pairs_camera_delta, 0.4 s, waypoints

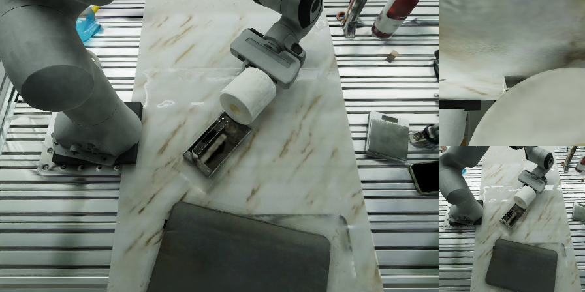R 79 -182 771, -64 76 -10, 76 60 -25, 28. Camera 709, -1 -38 -92

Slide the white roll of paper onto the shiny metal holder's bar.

position x=-5 y=+4 z=-12 rotation rx=+0.1 ry=+0.2 rz=-0.4 grip=-28
